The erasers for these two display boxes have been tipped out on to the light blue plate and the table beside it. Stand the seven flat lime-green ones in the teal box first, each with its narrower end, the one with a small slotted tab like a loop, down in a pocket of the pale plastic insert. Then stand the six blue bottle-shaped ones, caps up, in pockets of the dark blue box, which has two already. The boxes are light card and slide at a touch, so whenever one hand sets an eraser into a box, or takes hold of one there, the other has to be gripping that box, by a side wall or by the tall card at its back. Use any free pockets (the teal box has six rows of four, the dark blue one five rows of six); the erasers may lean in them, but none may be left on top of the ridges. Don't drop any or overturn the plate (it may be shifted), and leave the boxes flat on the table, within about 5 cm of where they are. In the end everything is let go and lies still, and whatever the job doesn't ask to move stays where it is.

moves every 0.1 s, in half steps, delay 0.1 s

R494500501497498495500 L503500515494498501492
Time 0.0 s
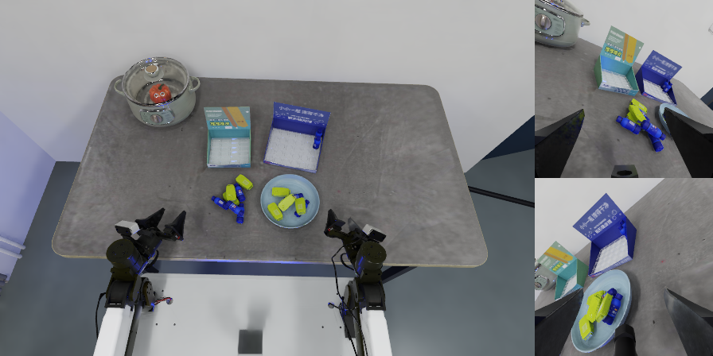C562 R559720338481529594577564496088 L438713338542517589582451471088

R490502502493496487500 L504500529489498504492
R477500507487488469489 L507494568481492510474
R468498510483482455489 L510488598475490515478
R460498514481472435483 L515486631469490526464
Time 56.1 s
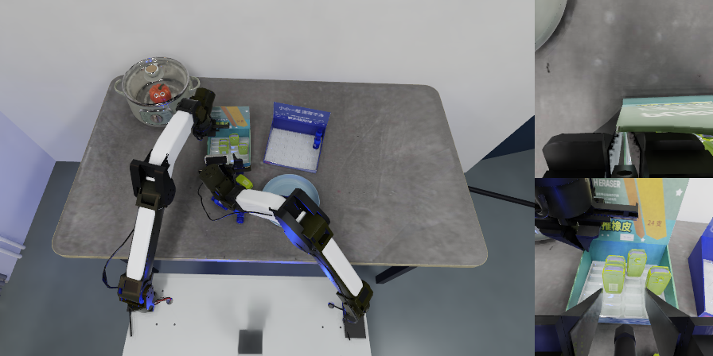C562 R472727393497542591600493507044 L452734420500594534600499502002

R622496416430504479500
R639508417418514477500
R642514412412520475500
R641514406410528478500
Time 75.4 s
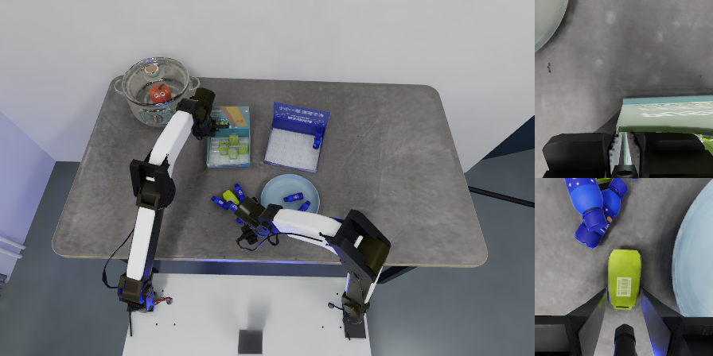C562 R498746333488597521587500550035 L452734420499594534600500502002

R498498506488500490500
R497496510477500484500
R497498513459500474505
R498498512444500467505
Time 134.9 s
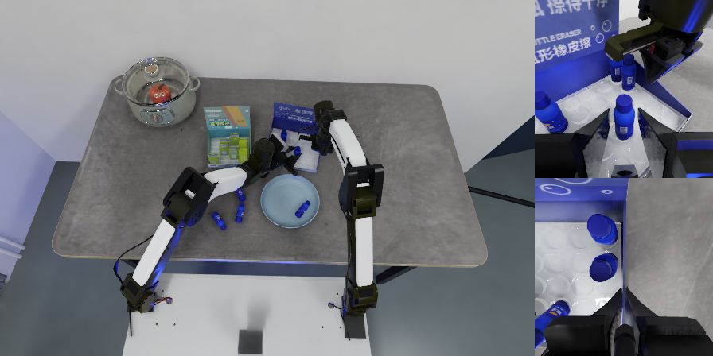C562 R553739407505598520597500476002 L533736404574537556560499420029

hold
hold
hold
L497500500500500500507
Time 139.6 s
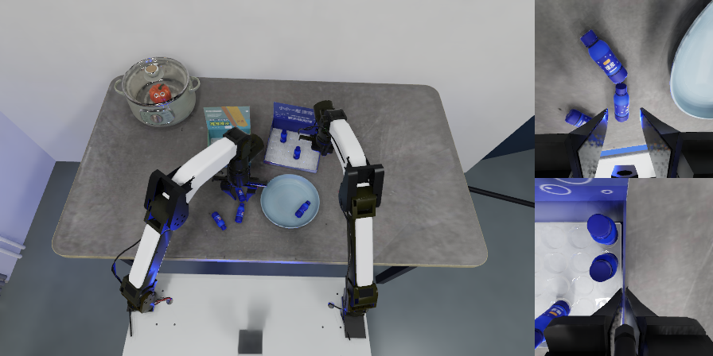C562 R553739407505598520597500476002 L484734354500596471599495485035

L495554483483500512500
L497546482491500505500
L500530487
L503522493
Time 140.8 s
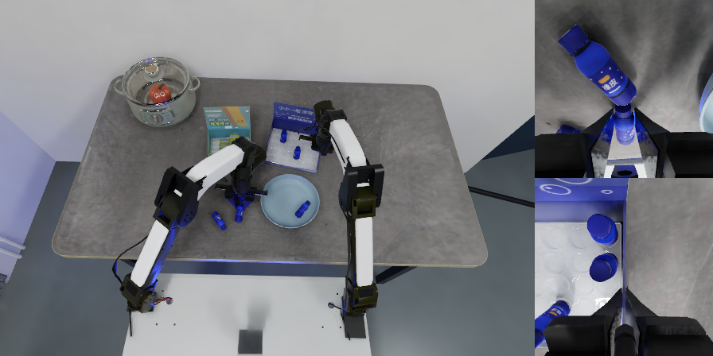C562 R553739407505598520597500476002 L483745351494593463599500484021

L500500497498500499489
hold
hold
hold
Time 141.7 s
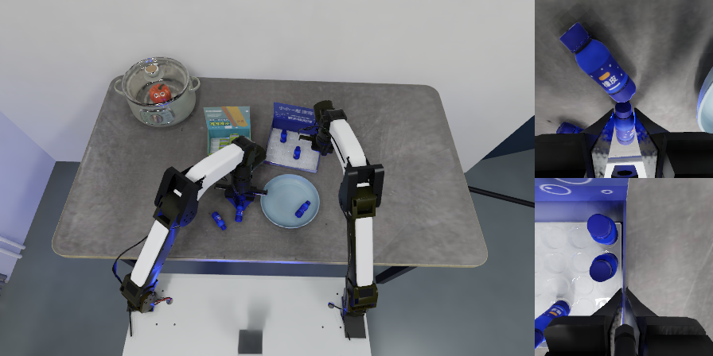C562 R553739407505598520597500476002 L483744351495593463599500484021

L509440536527508467490
L514440555538512453490
L522444580556520440490
L528448595571526434490
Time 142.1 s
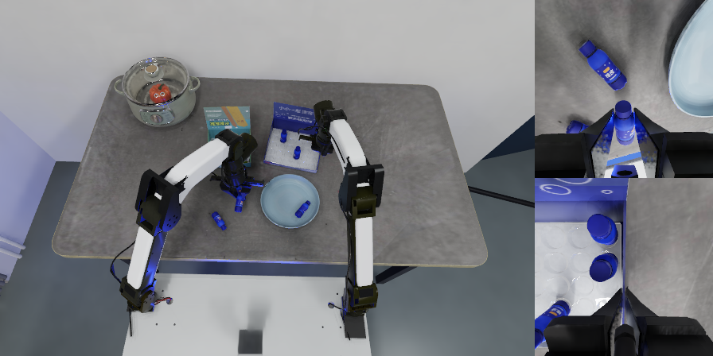C562 R553739407505598520597500476002 L484733358514597480596482478021

L534454607586532436490
L537456613593534439490
L539462614600534447490
L537462613604532451490
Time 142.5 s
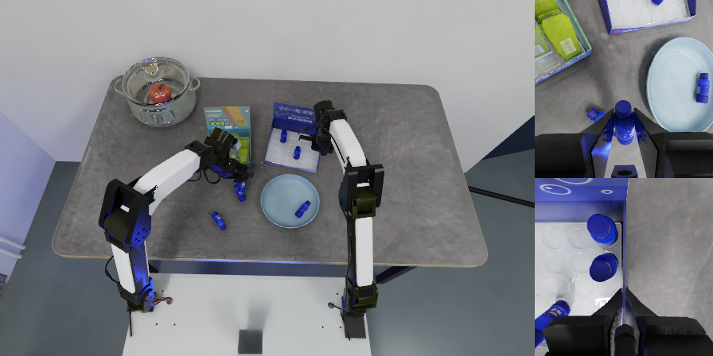C562 R553739407505598520597500476002 L487727374549585520579466449021

L541464608601526461490
L546460605598524469490
L563470597576518479490
L571480586555512486490
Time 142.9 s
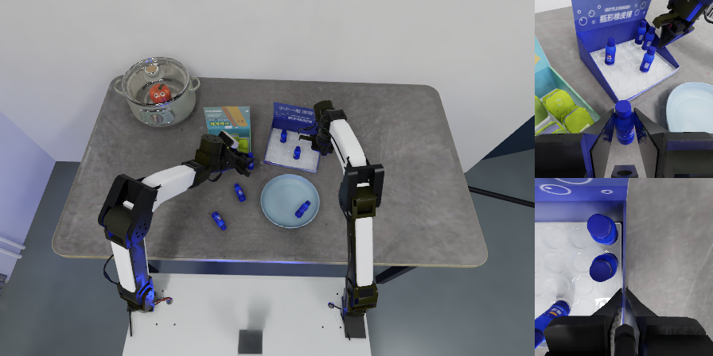C562 R553739407505598520597500476002 L494725392570551550564487424021

L582488577533506491490
L587496571518502494490
L579506559508500496490
L568514550
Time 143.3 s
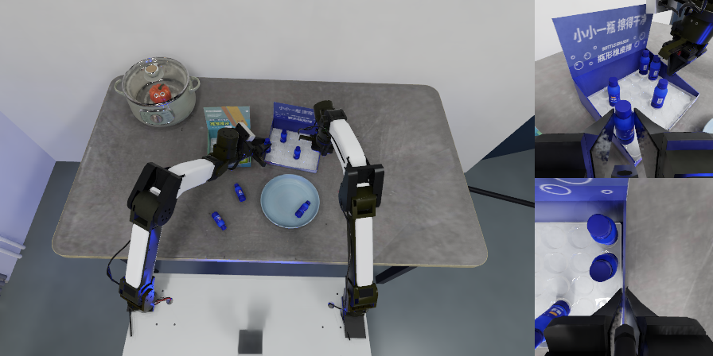C562 R553739407505598520597500476002 L509725407574538555560499420021

L549516538
L538516529
L525510520
L518508512
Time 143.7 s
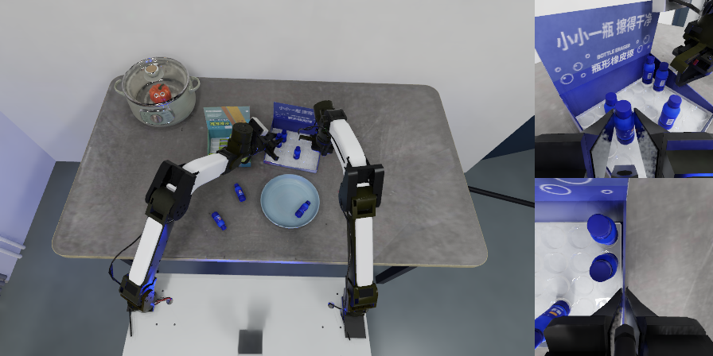C562 R553739407505598520597500476002 L517728414574538555560499420021

L511504506
L507500503
L506500502
L505500504
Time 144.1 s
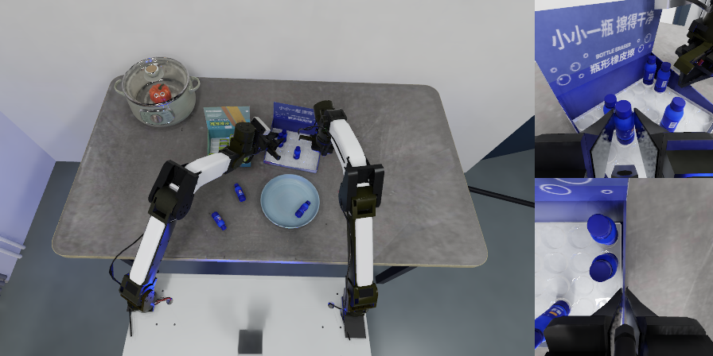C562 R553739407505598520597500476002 L518729414574538555560499420021

L504500501
L504500501
L504500501
L504500501
L504500501
L504500501
L504498501
L503500503
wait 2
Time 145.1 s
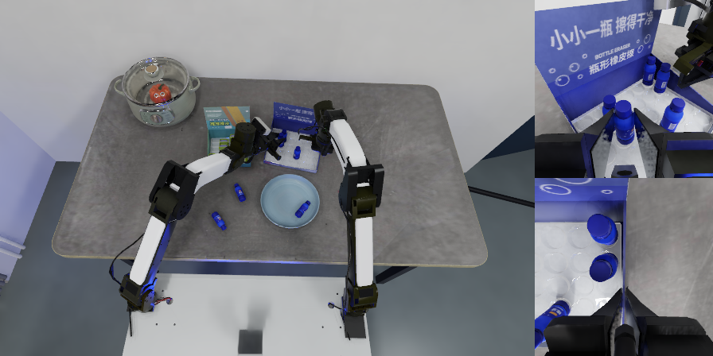C562 R553739407505598520597500476002 L519729414574537555560499420021

L500496503
L500496503
hold
hold
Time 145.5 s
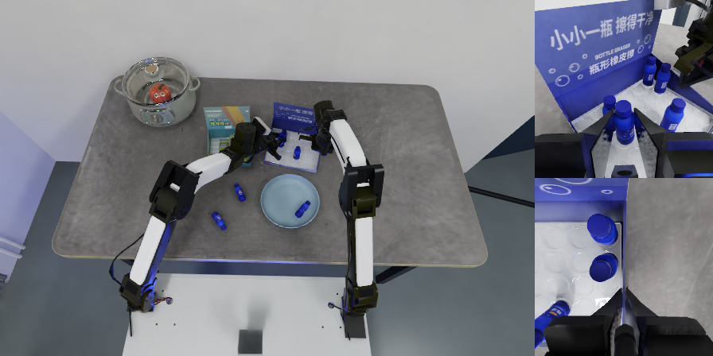C562 R553739407505598520597500476002 L519729415574537556560499420021

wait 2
L500500500502500501490
L502502501
L504506501505500504490
L506508499506500505490
L507512498506502505490
L504516498
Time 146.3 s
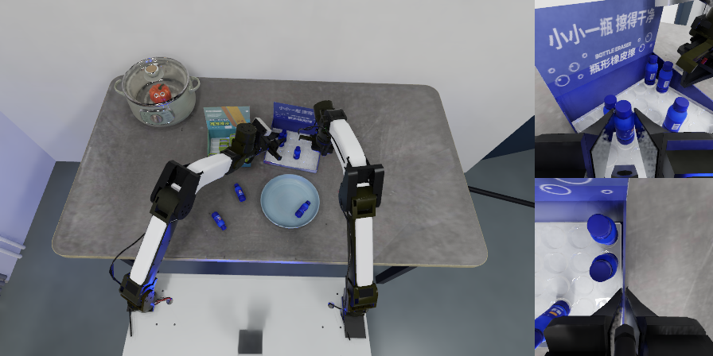C562 R553739407505598520597500476002 L519730415574537557561501420021

L501520498
L501520498
L501516498
L500514497
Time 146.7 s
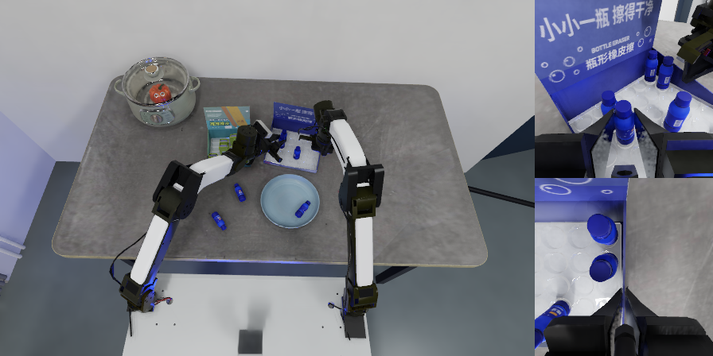C562 R553739407505598520597500476002 L520733415574537557560502420021

L500510497
L500506497
L500504497
L500504497
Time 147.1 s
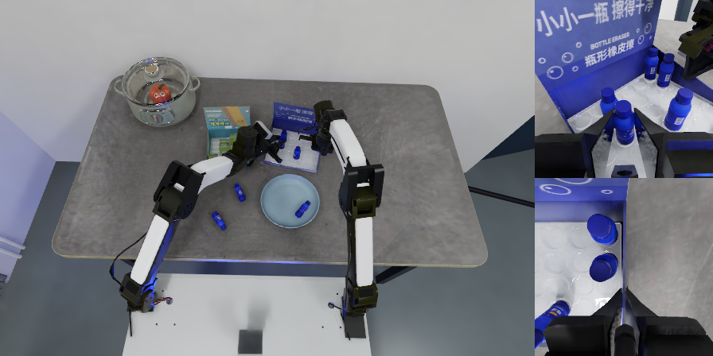C562 R553739407505598520597500476002 L520734415574536557560503420021

L500504497
L500504497
L500504497
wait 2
L501500498500500500514
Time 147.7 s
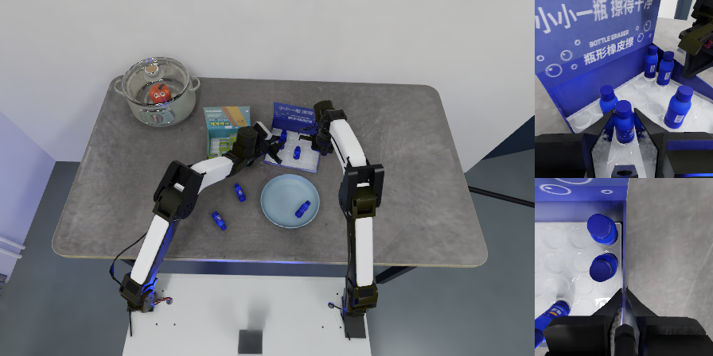C562 R553739407505598520597500476002 L520734415574537557560503420021

L500500500500500500506
hold
hold
hold
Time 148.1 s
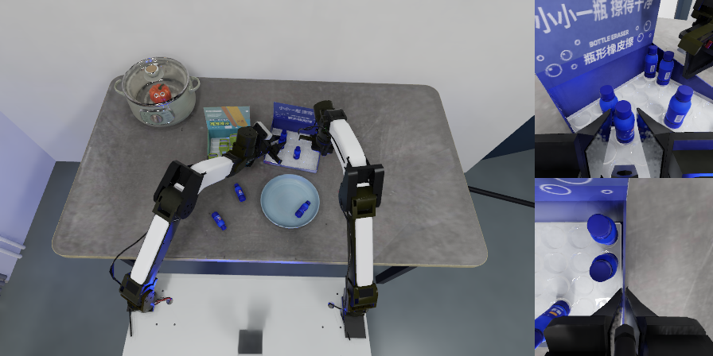C562 R553739407505598520597500476002 L520734415574537557560503420026

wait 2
L501498498500500500507
L500498497500500500507
L491494492500500500506
L484488487
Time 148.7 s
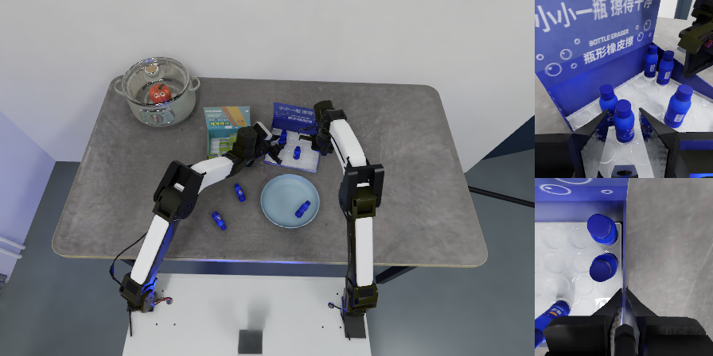C562 R553739407505598520597500476002 L519735414574537556560503420033

L467470473502500504500
L453456459503502505500
L438454440505504519500
L432462422506506533500
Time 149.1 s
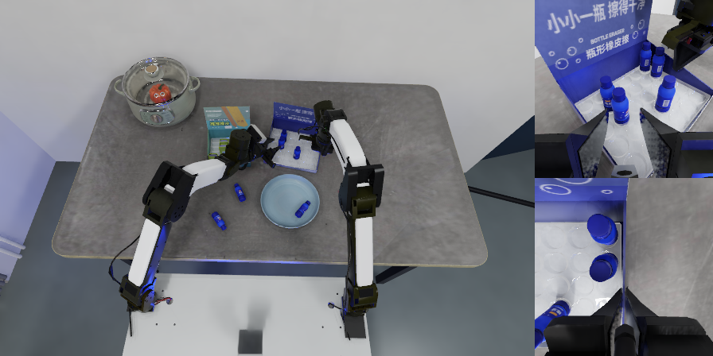C562 R553739407505598520597500476002 L513731408572540556559505420034

L430480402507516558500
L430498389508522576500
L430512376505534589500
L427520371503542595500
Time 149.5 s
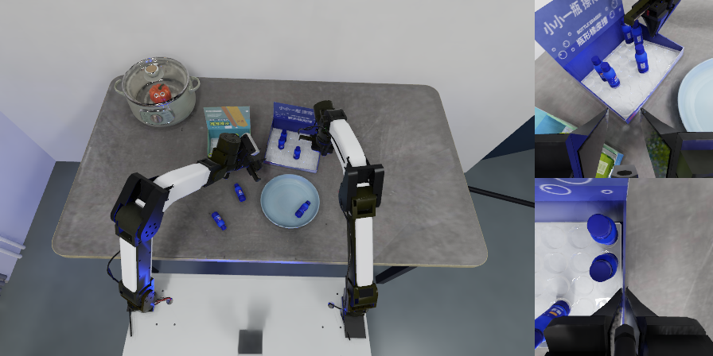C562 R553739407505598520597500476002 L500725390560561552544529415034

L423522373501550594500
L423522376498554591500
L425522380495560589500
L427520384495562586500
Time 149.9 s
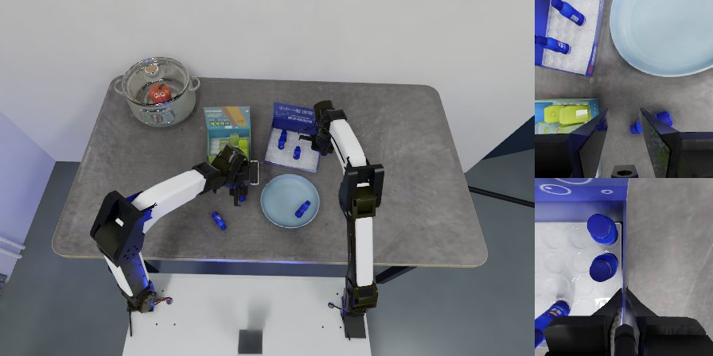C562 R553739407505598520597500476002 L487728368531587538495542409034

L427518387494566583500
L429516388494570583500
L433514402493564575500
L440508415493558566500
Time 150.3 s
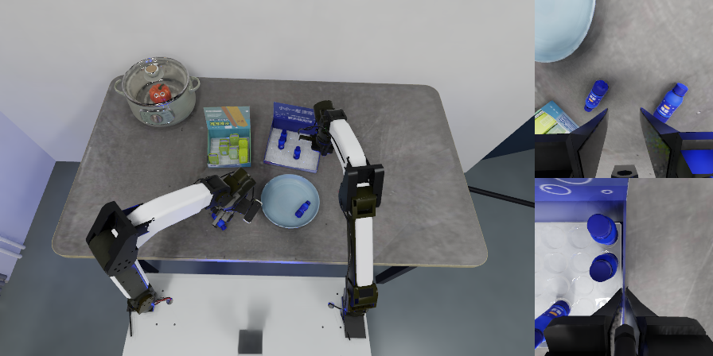C562 R553739407505598520597500476002 L476731347498595530441523423034

L456504441495540547500
L467500458495528532500
L478498480497514516500
L486496489498506509500
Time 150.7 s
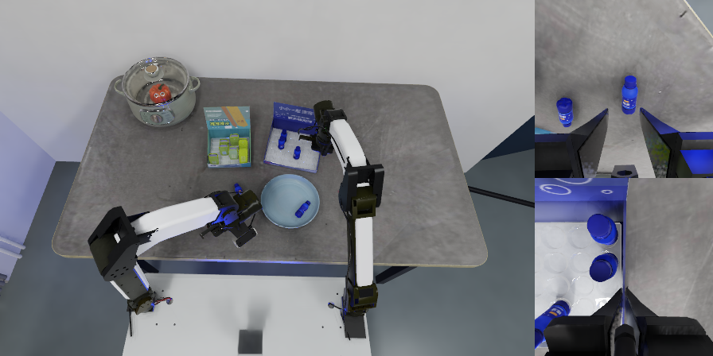C562 R553739407505598520597500476002 L470732338481593530420503440034

L489496494
L491496492
L491496492
L491496492
L492496494
L492496494
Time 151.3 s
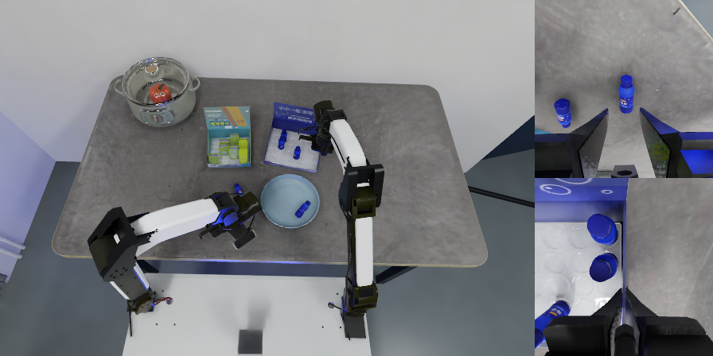C562 R553739407505598520597500476002 L469732337479593530419501441034

L494496495
L495496496
L495496496
L495496496
L495496496
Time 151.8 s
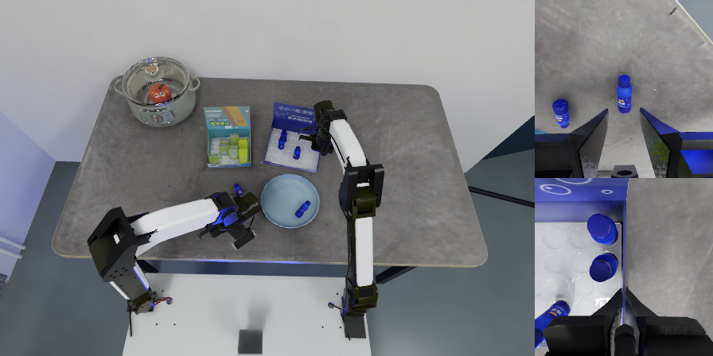C562 R553739407505598520597500476002 L469732337479593530419501441034

L497498497
hold
hold
hold
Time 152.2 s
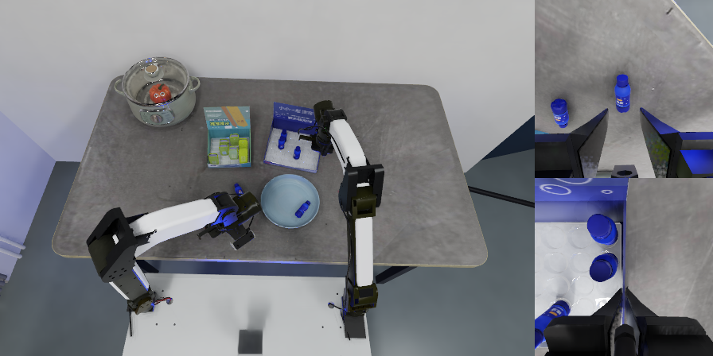C562 R553739407505598520597500476002 L468732337478593530419500441034

L499510502
L500522503
L499542507
L498558512
L496556515
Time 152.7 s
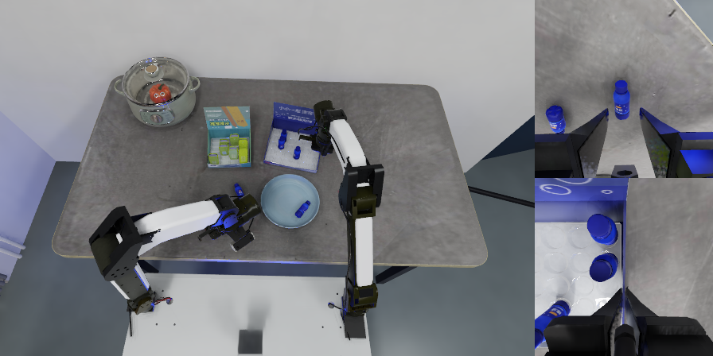C562 R553739407505598520597500476002 L468737337478593530419499441034

L496546515500500500500
L497532513
L498522509
L498512506
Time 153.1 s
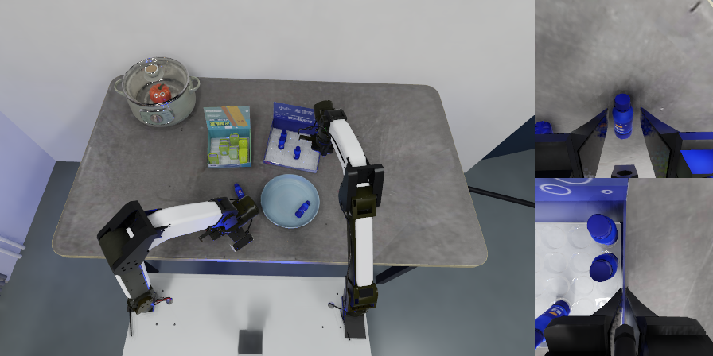C562 R553739407505598520597500476002 L467744339478593529419499441034

L499506504
L499506502500500500483
L499504502500500500483
L499502502500500500482
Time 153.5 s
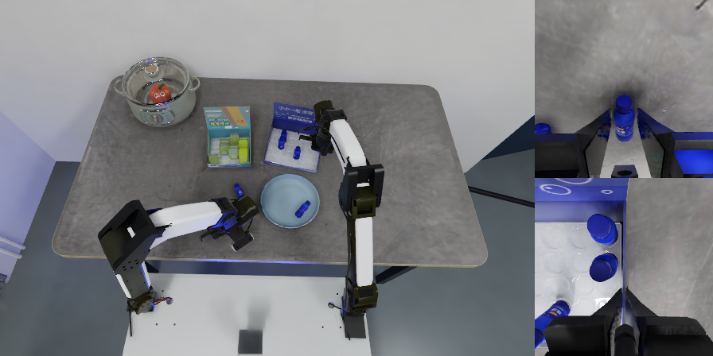C562 R553739407505598520597500476002 L467745339478593530419500441025

L499500502500500500488
L500500500500500500489
L499500502500500500489
L499500502500498500490
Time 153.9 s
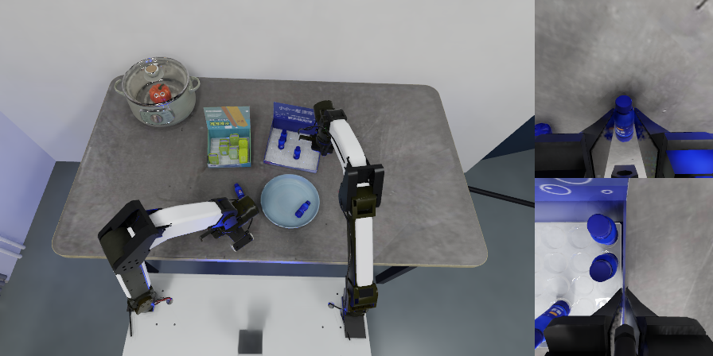C562 R553739407505598520597500476002 L467745339478593530419500441021

hold
L499492502
L499484502
L510470513506488489490
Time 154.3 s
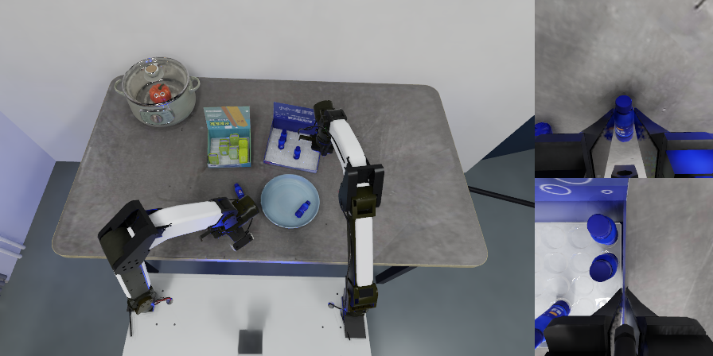C562 R553739407505598520597500476002 L467744339478593529419499441021

L518460522514476480490
L536454542523456462490
L549454558529442449490
L563454572533428431490
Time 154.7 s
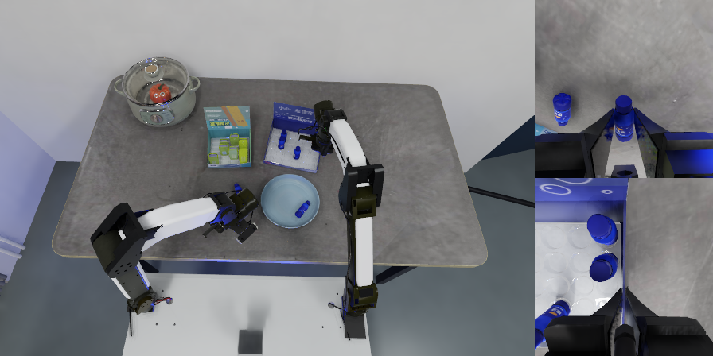C562 R553739407505598520597500476002 L471737344486592536431517429021

L571456578535422423490
L575458582534422414490
L577458586530422409490
L577466586526426405490
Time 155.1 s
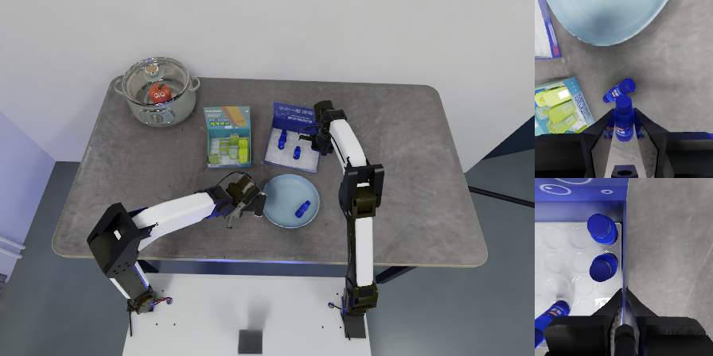C562 R553739407505598520597500476002 L481730356503586551476550417021

L576472585523428402490
L577476586519434397490
L576478587517438393490
L573480588515444393490
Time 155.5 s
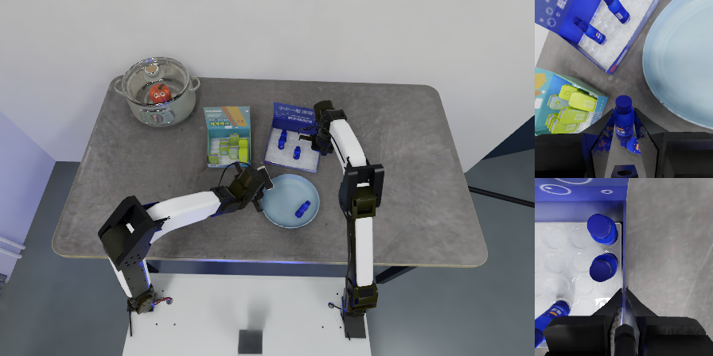C562 R553739407505598520597500476002 L496727372524568569550552431021

L573478588513448392490
L568482591510460405490
L562484595510470421490
L547496585506482448490
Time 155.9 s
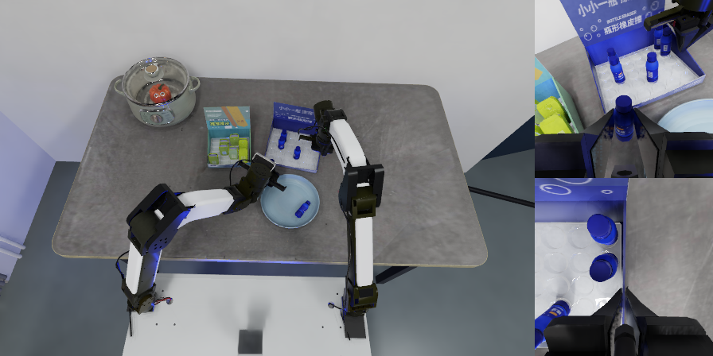C562 R553739407505598520597500476002 L509727388535547581588515454021

L536506570504490470490
L522510546503496484490
L511510527503498493490
L506502515504498495490
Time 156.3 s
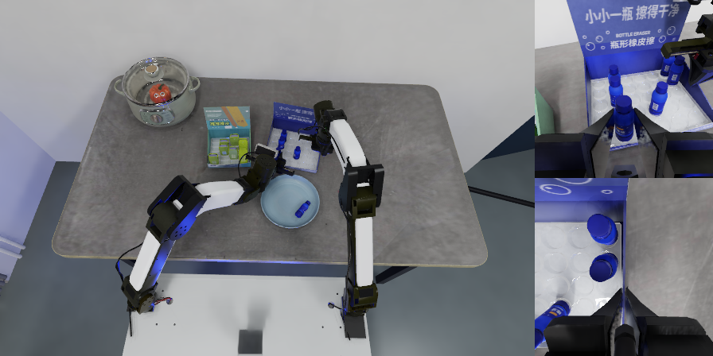C562 R553739407505598520597500476002 L515729399536540584592500460021

L504496508504498495490
L502494507
L501494506
L501496506
L501496506
L501496506
L501496506
L501496506
L501496506
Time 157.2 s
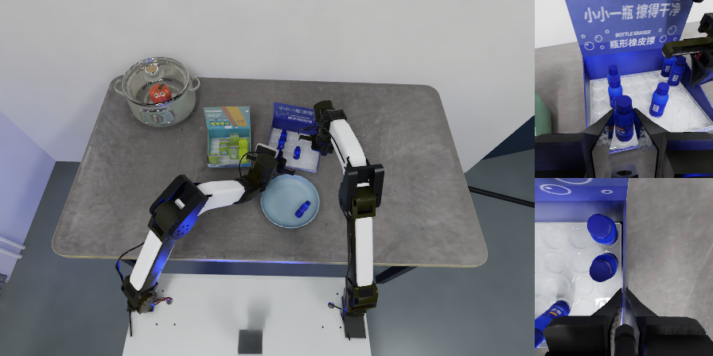C562 R553739407505598520597500476002 L516730399537540584592500460021

L499498504
L499498504
hold
hold
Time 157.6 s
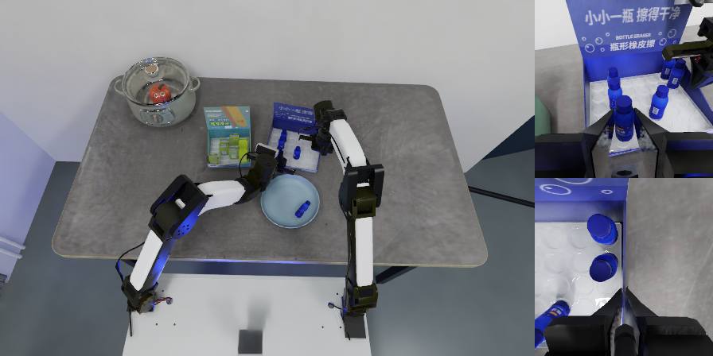C562 R553739407505598520597500476002 L516729400537538585592499461021

hold
L497506503
L497510503
L497518503
L499522502501500498490
L499524502
